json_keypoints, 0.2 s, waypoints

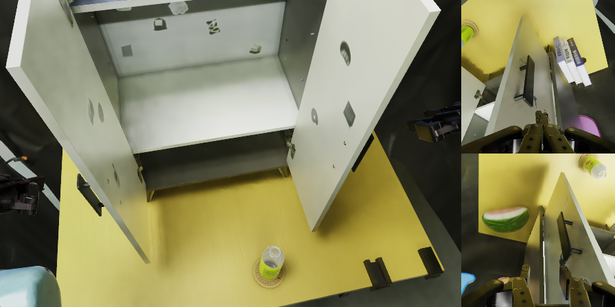R 424 -329 659, 57 18 -81, -31 95 0, 39. L 426 343 657, 55 -32 -77, 50 86 0, 0. Camera 94 84 1199, 52 -10 -85, -19 -98 0
{"right": {"points": [356.6, -350.2, 756.1, 433.4, -356.6, 659.5, 415.4, -300.6, 659.4]}, "left": {"points": [359.6, 381.1, 749.3, 430.7, 351.2, 656.9, 420.7, 333.9, 656.9]}}

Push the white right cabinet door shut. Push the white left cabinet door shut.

{"right": {"points": [385.2, -350.0, 772.4, 461.0, -328.0, 680.6, 445.9, -299.5, 680.6]}, "left": {"points": [387.4, 382.5, 766.8, 458.7, 342.7, 678.4, 447.0, 326.5, 678.4]}}
